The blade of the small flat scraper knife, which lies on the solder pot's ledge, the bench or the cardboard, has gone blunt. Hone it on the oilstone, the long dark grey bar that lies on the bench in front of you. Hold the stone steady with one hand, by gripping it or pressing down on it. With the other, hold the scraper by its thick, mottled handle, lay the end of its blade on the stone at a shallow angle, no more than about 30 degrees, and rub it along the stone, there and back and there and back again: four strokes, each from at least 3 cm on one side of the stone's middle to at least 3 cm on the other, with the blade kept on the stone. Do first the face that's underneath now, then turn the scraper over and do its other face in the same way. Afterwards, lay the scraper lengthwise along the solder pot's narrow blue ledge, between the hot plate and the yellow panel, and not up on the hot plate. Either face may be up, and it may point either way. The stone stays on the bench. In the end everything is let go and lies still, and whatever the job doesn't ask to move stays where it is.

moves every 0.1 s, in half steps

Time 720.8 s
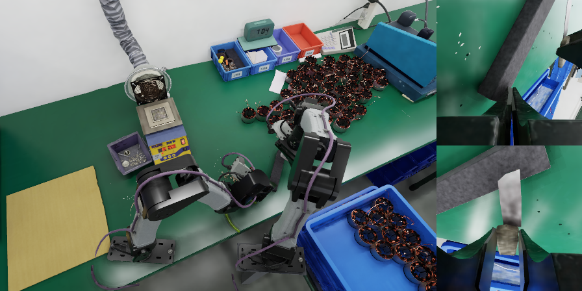C557 R579699362495600506575500567024 L560706345559554561544416532000

R503400511535500488490 L512422507509500482500
R501420505529506494490 L511426509507502484500
R499454502518512501490 L507440509504502489500
R495486501513524513490 L499462509502504492500
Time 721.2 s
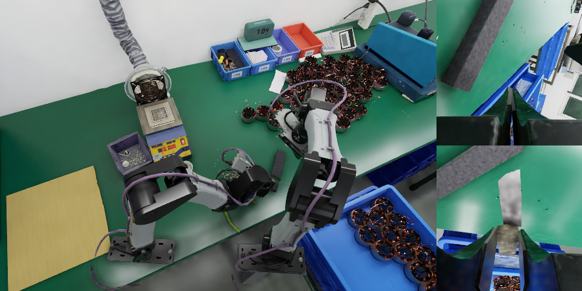C557 R579685363499598522575486564024 L561695345563547562537412529000

R491498504516536521490 L497474510501508494500
R490496506523544528490 L496476507501510494500
R488496509527546530490 L496476511502512492500
R485502514530546532490 L497474512503512490500
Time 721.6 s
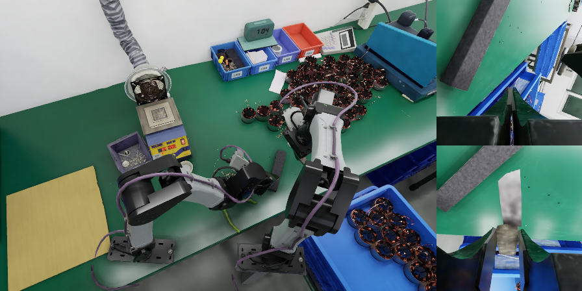C557 R579683360495596529587490548024 L559694346564547562537412528000

R484504523532544533490 L497472512503514488500
R484504528532544536490 L499466513504514486514
R483500532534544537490 L501460514506516482507
R482498534536542538490 L503454514507516481507
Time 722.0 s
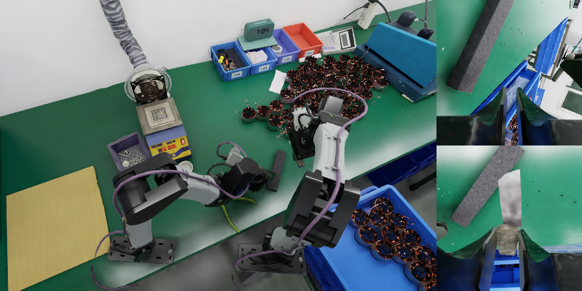C557 R576683359489591540596499527024 L556693348566546559537411528008

R482496534535540539490 L502454515509516482500
R481494535537540540490 L502454515509516482505
R482492538535538542490 L500454516509516482505
R480492537534536544490 L497454517509518482507
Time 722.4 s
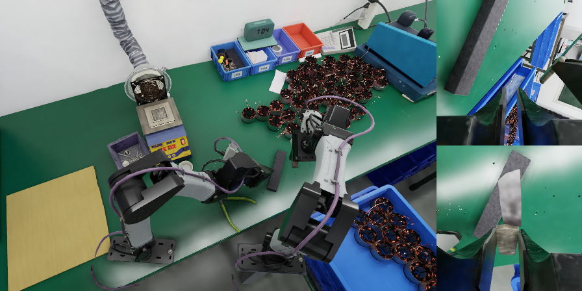C557 R574683359485584551599512510024 L554691350569544557535410527011

R482488538536534545490 L497454517509518482505
R480488537536532545490 L497452517510518480507
R480484537537530548490 L497452517510518480505
R480482537537528548490 L494452518510520480508
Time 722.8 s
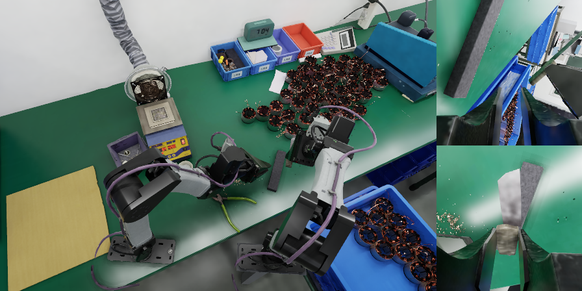C557 R571682359479573564594534492024 L551689354573541554532409526020

R480480537536526549490 L491452518511520478505
R479478536536522549490 L493450516512520479508
R477474535537520552490 L492450514512520479505
R478472533537518552490 L493450516512520479508
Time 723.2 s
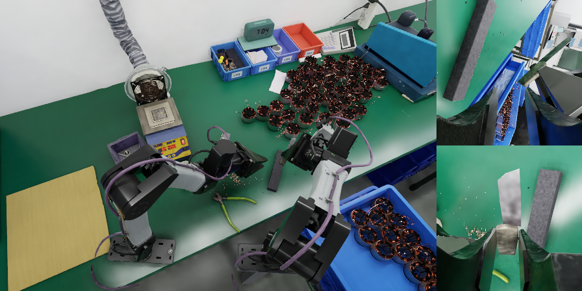C557 R567682361473561574581556484024 L548687357577537551528407524029

R477470531536516554490 L490450517512520479505
R476468528534512553490 L488450516512522479509
R476466528534508553490 L488452516512522479506
R476464525533504554490 L489454514514522480509
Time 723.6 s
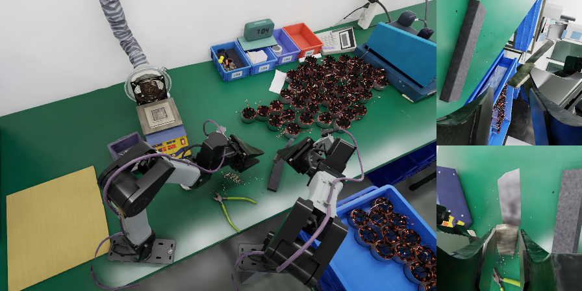C557 R563682362467546582562576482024 L544684361582532548524405522039

R475464522533502554490 L489456514514522480506
R474466520530498555490 L491458515514524480508
R475470515526496555490 L490462517514524480505
R476470513523492555490 L493466516513524482500
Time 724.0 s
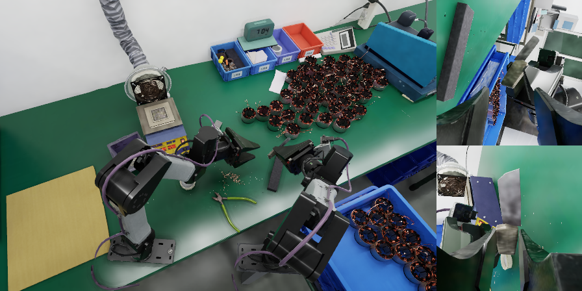C557 R559680364460530586537592486024 L541680364586526544519404520048

R475468511521488554490 L497468517513524482500
R475468506519484553490 L501466517514524480500
R473468503517480550490 L503464518516522481500
R476468497517482534490 L503468514515520483500
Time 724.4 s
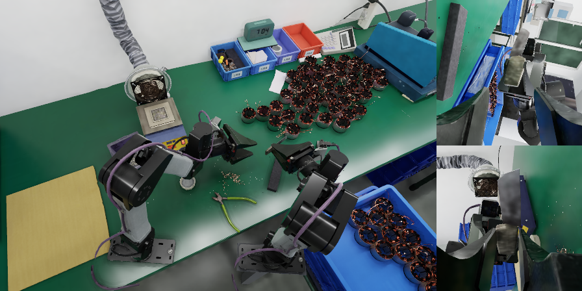C557 R557679367452515586510599488024 L539679366590521539515403517048

R475468495514482527490 L506468510513516487500
R472472493513480524490 L508470510512514488500
R473484491510482518490 L510474511509512489500
R472490488509484512490 L512476512509510489500
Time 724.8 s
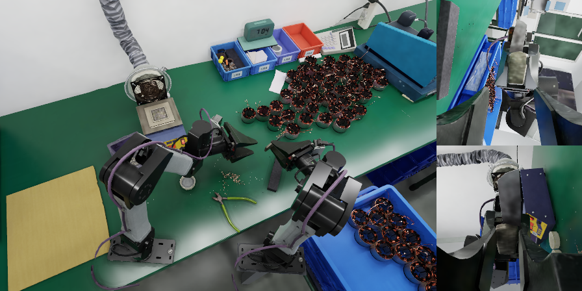C557 R556677368446507584497599490024 L540677366591518536513402515048

R475488487509488505490 L513480510508508491500
R477494488508490502490 L514482508508508491500
R478502489506492501490 L515482506507508492500
R481506489504494500490 L514482508507508492500
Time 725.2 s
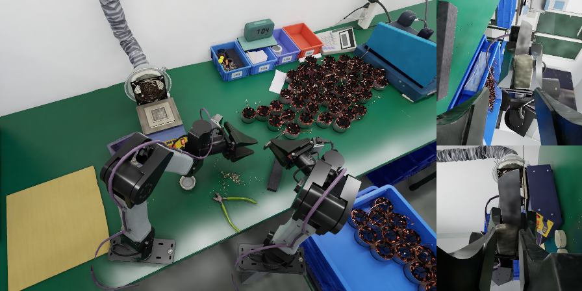C557 R555674368444504583495600492024 L540677366592517536513402514048

R484508488504494500490 L511484509507506492500
R487508487504494500490 L511486509507506492500
R487508487504494500490 L511486509507506492500
R487510487504494500490 L511486509507506492500
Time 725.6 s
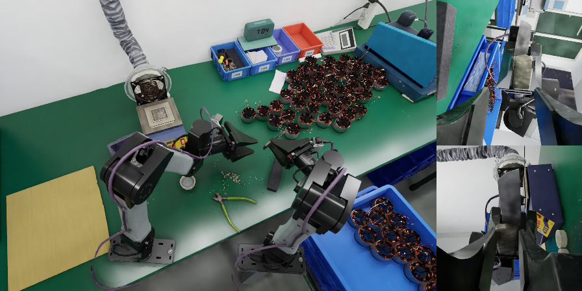C557 R554674368444504583495600492024 L540677366592517536513402514048

R487510487504494498490 L511486509507506492500
R487510487504494498490 L510486511507506492500
R487508487504494498490 L511486509507506492500
R487508487503494499490 L509488505504506493500
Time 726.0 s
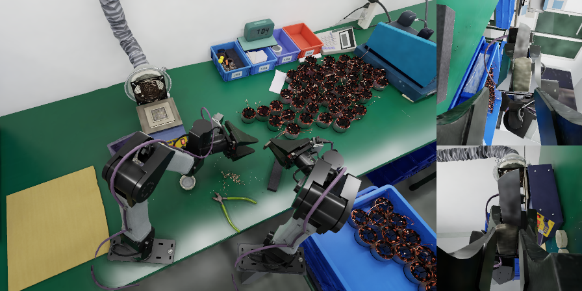C557 R554674368444504583495600492024 L541677367592516537512402513048

R487508487503494499490 L505486503504506493500
R487508487503494499490 L505488503503506495500
R487508487504494498490 L505488503505506496500
R487508487504494498490 L505488503505506496500
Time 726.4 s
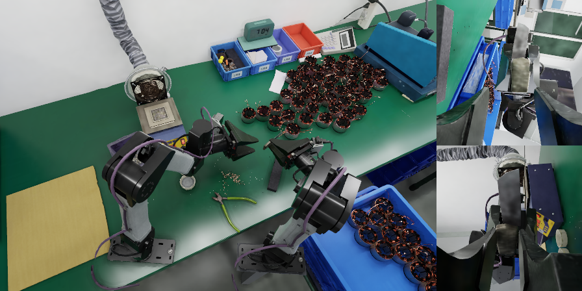C557 R554674368444504583495600492024 L541676367592516537512402513048

R488508488504496498490 L505490503505506496500
R487508490504496498490 L505490503505506496500
R489508491504496498490 L505490503503506495500
R489506491505496499490 L505490503505506496500
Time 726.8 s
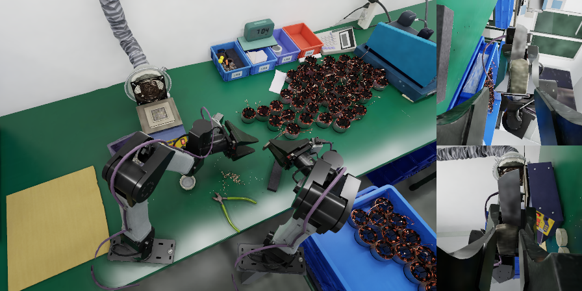C557 R554675368444504582495600492024 L541676367592516537512402513048

R491506492505496499490 L505490503505506496500
R491506492505496499490 L505490503505506496500
R491504492 L505490503505506496500
R492504490 L505490503505506496500
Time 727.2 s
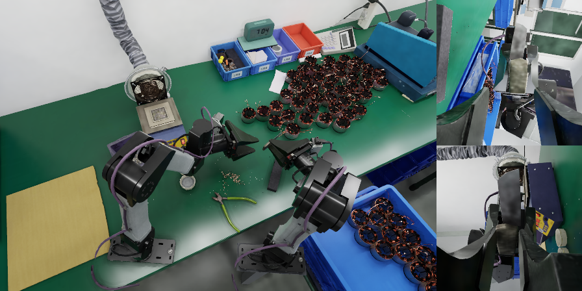C557 R554675368444503583495600492024 L541676367592515536511402513048

R490504489 L505490503503506495500
R489504491 L503494499
R491506492 L501496498
R491504492
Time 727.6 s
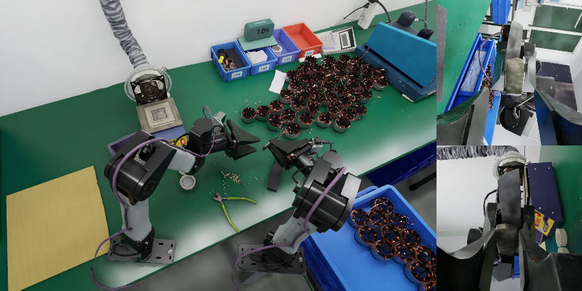C557 R554675368443503582495600492024 L542675367593513534510401511048

R491504492
R491504492
R491504492
R496502495501498498490 L512500500500502500500
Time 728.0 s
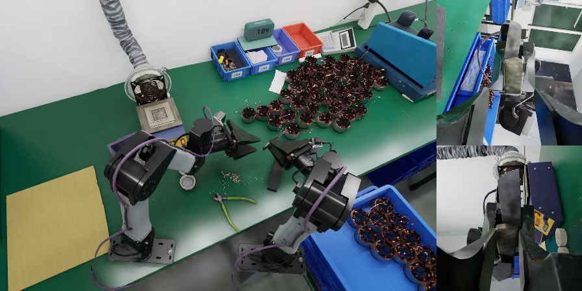C557 R554675367443503582495600492024 L542675367593513533510401511048

R500500500500500500490 L523500497500504500500
L530500497500506500500
L532500493500508500500
L531502491500508500500
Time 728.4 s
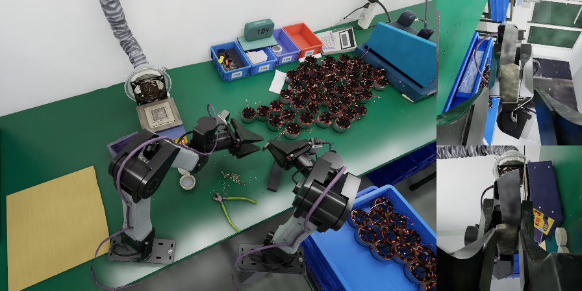C557 R553675367443503582495600492024 L545674367594512531509401509048

L521504492
L520506491
L520504491499504502500
L521504492
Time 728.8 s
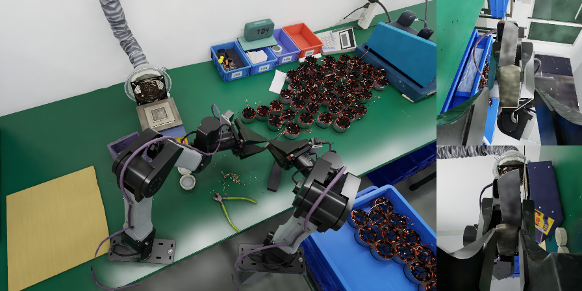C557 R553675367443503582495600492024 L548674366595511529509401509048

L517504494500504500500
L512506495
L505506496501502503500
L501502494
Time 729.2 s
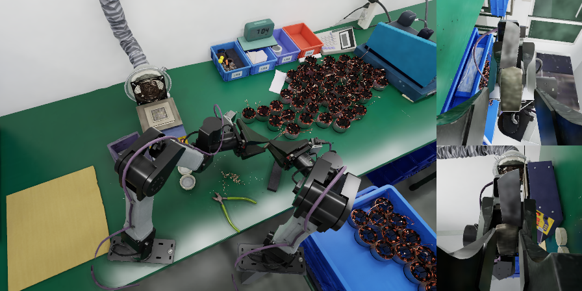C557 R554675367443503582495600492024 L549675366595511528509401509048

L501500494
L501500494
L501500494
L502500497
L502500497
L502500497
L502502497
L502502497
L502500497
L502500497
L502502497
L502502497
L500500496
L502502497
L502502497
L502500497
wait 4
L499500497501500503460
L499500497501500503460
L498498499502500501468
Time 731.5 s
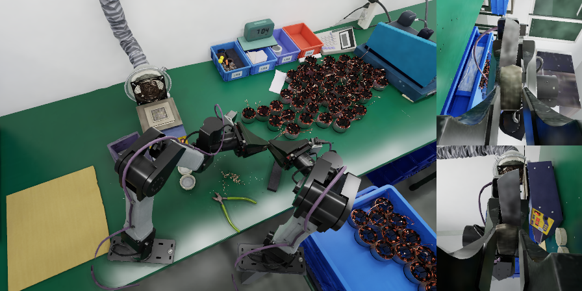C557 R554675367443503582495600492024 L549675366595511527509401508023

L498502499499500502478
L498502499499500502478
L498502499499500502478
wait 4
R500498500500500500521
R500498500500500500521
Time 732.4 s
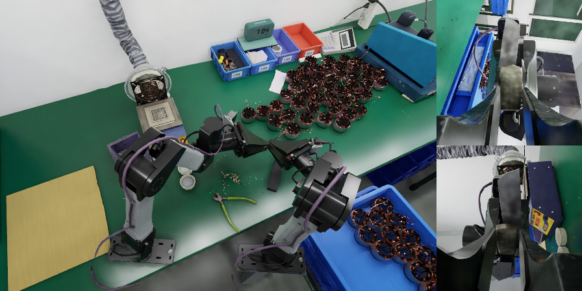C557 R554675367443503582495600492034 L549675366595512527510401509023

R500498500500500500519
L500492500
L500488500
L500488500
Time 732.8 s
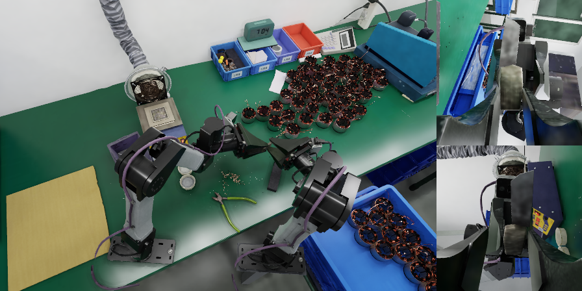C557 R554675367443503582495600492044 L549677365595514527512401510023

L500488500
R514500499500504500500 L500488500
R529502499500510500500 L500488500
R541502497500514500500 L500488500
R551502496500518500500 L500488500
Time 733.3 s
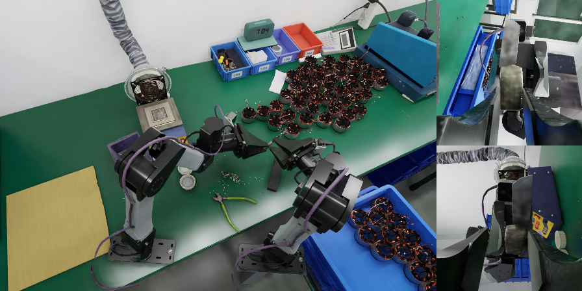C557 R557675367447503585495600493044 L549677365595514527512401510023

R546502493497516501500 L497490501507498500490
R538504490495512501500 L493490500511498504490
R530508492484516500500 L492494498520498517490
R527512497475520499500 L490502494528498528490
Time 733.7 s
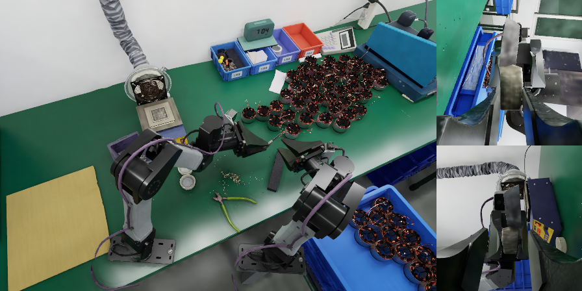C557 R563673366454505588493599490044 L549673365595514527514401503023

R524520503467522497500 L491514492532500540490
R526532506458524496500 L493522491533500545490
R527548509451522496500 L497528493534500548490
R524554507447520494500 L494532494534500548490
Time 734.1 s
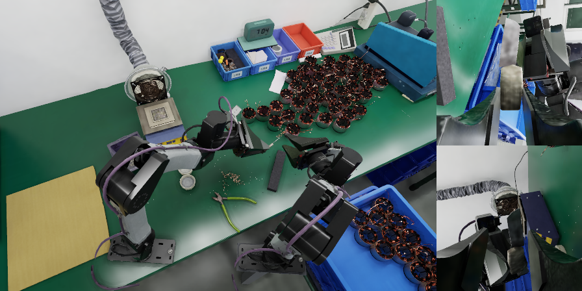C557 R567672368464520591495597477044 L549672361593525527530406484023

R518558506445516491496 L492534493535502551490
R514558504444514488500 L491532492535504551490
R508554502445508483491 L489528491535506551490
R508552502446506482493 L488528488535508551490
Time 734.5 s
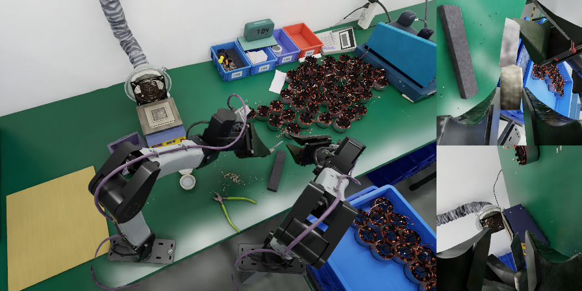C557 R571675371473542587499590456036 L549674358588539528547418466023

R507552500444502481490 L486528489535510551490
R507558500442498480494 L486528489535512551490
R508566498440496480490 L484528488535514551490
R506568494440492480494 L484526488535514551490
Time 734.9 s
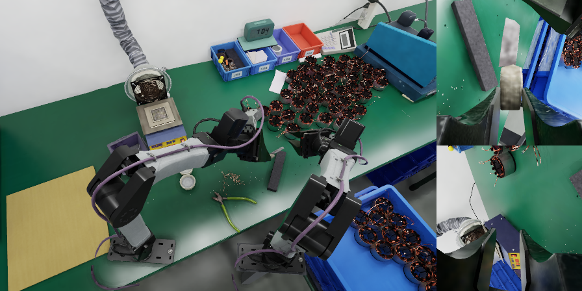C557 R573677375479562575508578438024 L550676354581552528558437448023

R506564490440490480491 L482524487533516550490
R504562489440488480494 L481522489534516548490
R504560486440484480491 L480524490534518548490
R502562485440482480494 L479526492533520550490
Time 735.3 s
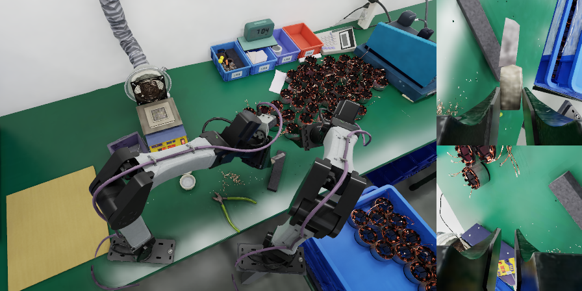C557 R575680378484580558518560422014 L550677350574562528560458432023

R502562480440480480493 L481528493533522550490
R500562477440478480500 L482534494532522552490
R499562474440476480490 L481548493529522552490
R499562474438474479494 L481560493527524556490
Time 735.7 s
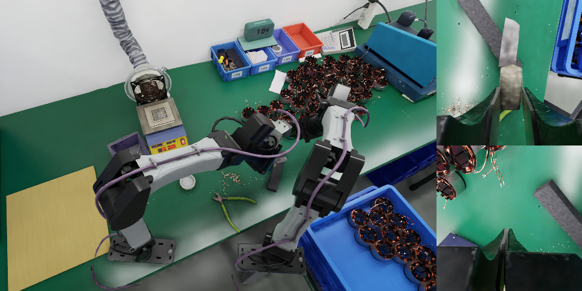C557 R576684381489592539531540414000 L550676347567569529555481419023

R497572473442474484500 L479572492523520551490
R496576472449478488500 L480572490518514543490
R495568465460484493500 L480562495513508533490
R494560466470488496500 L484560500508502526490
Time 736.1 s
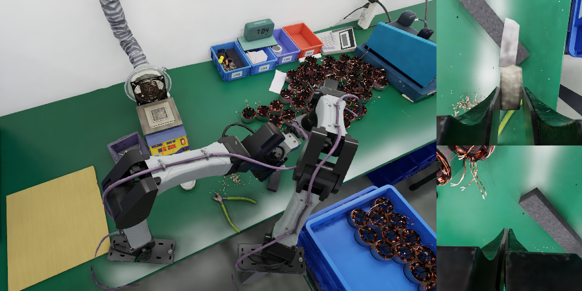C557 R576691382493597522540523411000 L550680343560574529548496412023

R495550474478490498500 L482564503504498521490
R494552478481492500500 L483568501500496519490
R491556480483492501500 L484568500500496516490
R491552480485492502500 L489560503501496514490
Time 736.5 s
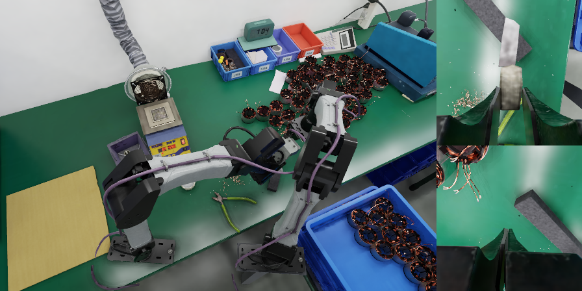C557 R576692381494598520541521411000 L549684342558576529547498412023

R491554480485492502500 L492556505502494513490
R489560479485494502500 L495556504503494511490
R488564481485494502500 L495558504503494511490
R489562484486494501500 L492556505500494512490
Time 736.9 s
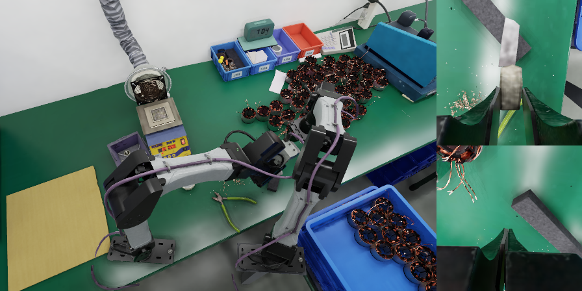C557 R575694380493598519541520411000 L549686342558576529547499412023

R492554486487494502500 L493550508500494512490
R494548487487494502500 L492544509500494512490
R495546485487494502500 L490542508500494512490
R494546483486494501500 L490542508500494512490
R494544483487494502500 L490542508500494512490
R494544483487494502500 L490542508500494512490
R494544483487494502500 L490542508500494512490
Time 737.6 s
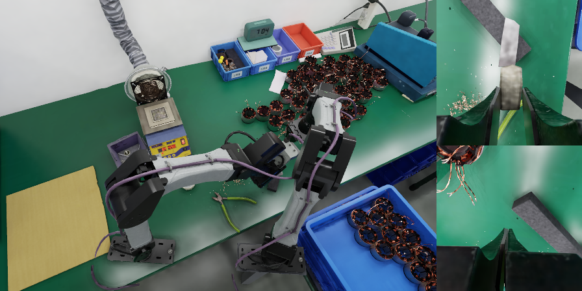C557 R575695381493598519541520411000 L550687342557577529547499412023

R494544483487494502500 L490542508500494512490
R494544483486494501500 L490536506501494510490
R495540485487496502500 L491522504501496505490
R495530488490496501500 L496508502
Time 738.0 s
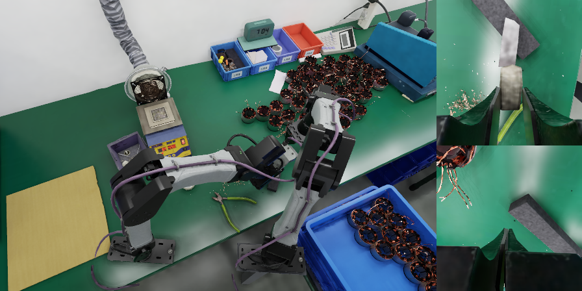C557 R575697380493598517541518411000 L548692342553579530548501412023

R495526488491496499500
R495526488491496499500
R495526488491496499500
R495526488492496502500
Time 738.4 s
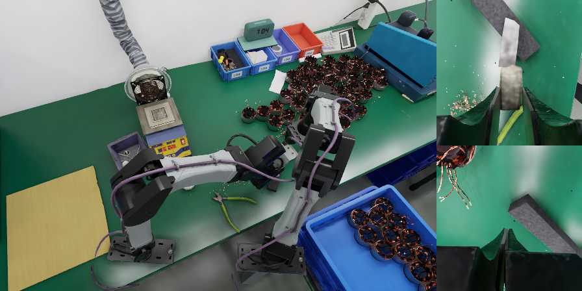C557 R575697380493598517542518411000 L549692343553579531549502413023

R495526488492496502500
R497524489493496500500
R497520489493496500500
R496520491495496501500
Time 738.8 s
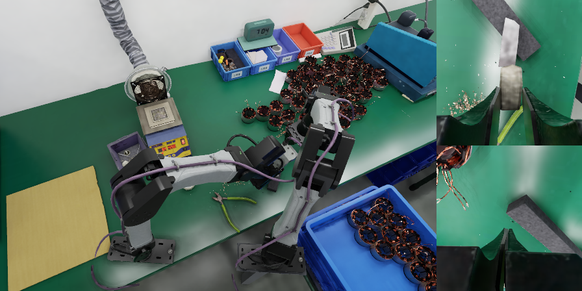C557 R574698380493599516542517411000 L548692343553579531549502413023

R498518492495496501500
R498518492495496501500
R498518492495496501500
R496518491495496501500
R498518492495496501500
R498516492
R497512493
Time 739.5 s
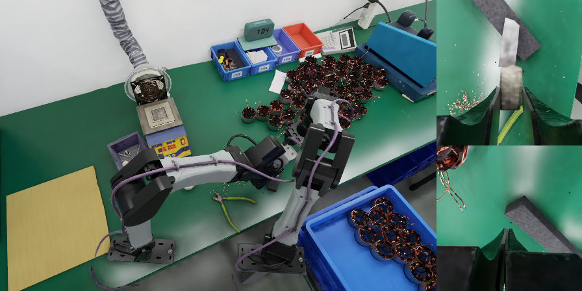C557 R574699379493599515543517411000 L548692343553579531549502413023

R499512495
R499512495
R497514493 L498504496499500502490
R496518491495500501500 L495508492498502503490
R494522490492500502500 L493512489
R496520491492500502500 L493512489
R496524491492500502500 L493512489497502505490
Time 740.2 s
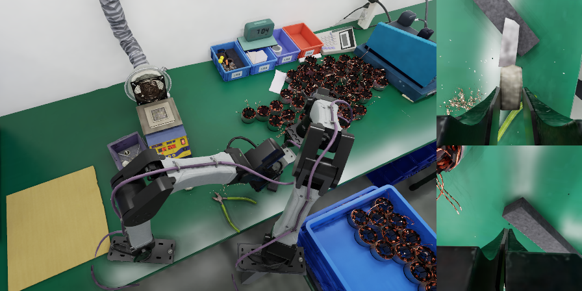C557 R574701379492599513543516411000 L547694341552580530548501412023

R496524491492500502500 L496508491
R496522491492500502500 L497506493
R496526491492498502500 L495508492
R495528488491498504500 L495508492498502503490
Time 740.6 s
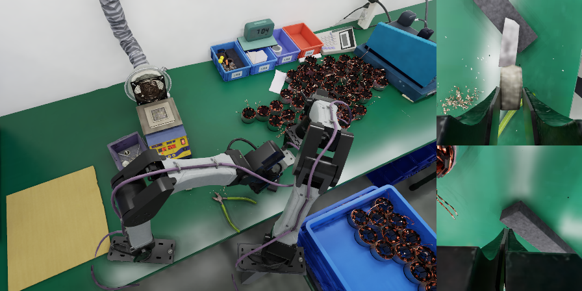C557 R574703379492599512543514411000 L547695340551581529548501412023

R495526488491500504500 L497506493
R495528488489500503500 L498506496
R495528488491498504500 L496510495498502503490
R495528488489500503500 L496514495
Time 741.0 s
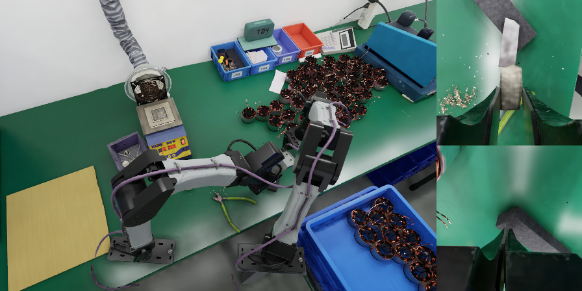C557 R574706378490599509543512410000 L547696339551581529547501412023

R494526487491500504500 L498512496
R495526488491500504500 L498512496498500503490
R495524488492500502500 L498508499
R495526488491498504500 L498506499
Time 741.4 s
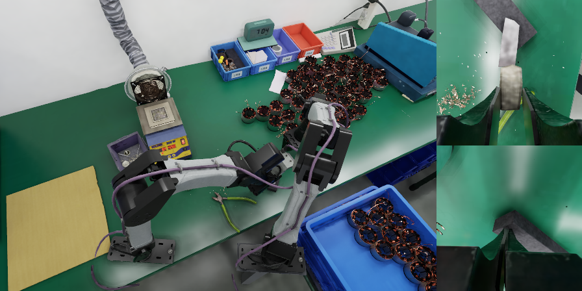C557 R574707377490599507543511410000 L546697339550582528547501412023

R495530485489498503500 L498504499
R495532485489498503500 L500504500
R500500500500500500500 L500500500
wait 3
R502522492494500499500 L505504499497502501490
R507544484486500496500 L512510495495504504490
R507544484486500496500 L512510495495504504490
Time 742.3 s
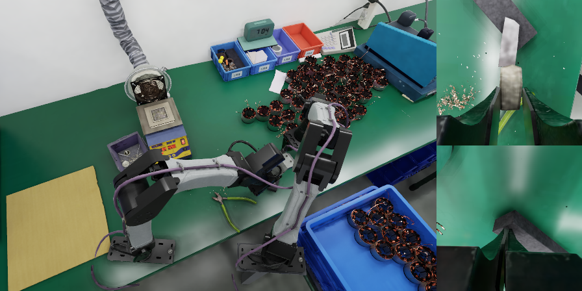C557 R574707377490599507543511410000 L547698339550582528547501412023

R506542482488500497500 L509510496495504504490
R506542482488500497500 L501508510495498504490
R506542482486500496500 L498508527495494504490
R506542482486500496500 L506510548495490501490
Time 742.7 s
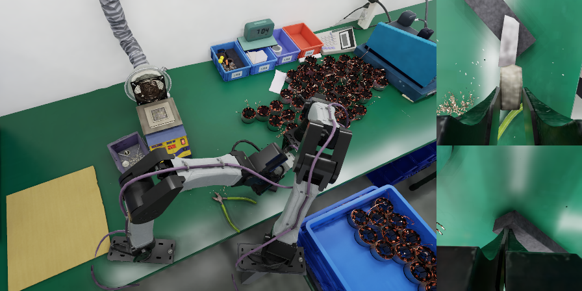C557 R574707377490599507543511410000 L549699340550582528547501412023

R506542482486500496500 L513510561495488501490
R506542482486500496500 L517512577496486500490
R506542482486500496500 L522510585498486499490
R506542482486500496500 L512506558498490499490
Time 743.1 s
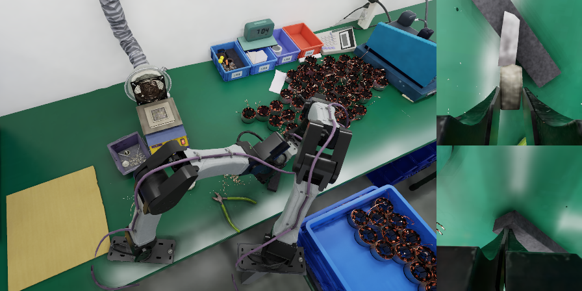C557 R574707377490599507543511410000 L553701352548582532554501416023

R506542482486500496500 L511506556498492499490
R506542482486500496500 L515504558498492499490
R506542482486500496500 L516504559498492499490
R506542482486500496500 L508504549498494499490
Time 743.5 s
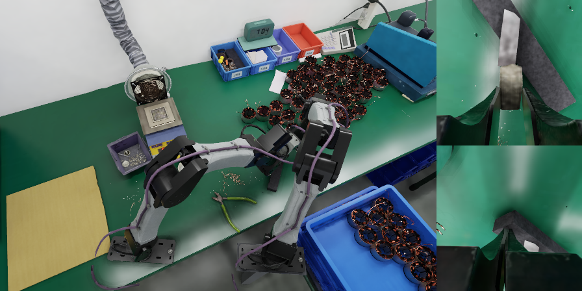C557 R574707377490599507543511410000 L556702360548581534557501418023

R506542482486500496500 L494486506498500499490
R506542482486500496500 L490468473499506497490
R506542482486500496500 L480468448498508499490
R506542482486500496500 L466470431495510501490
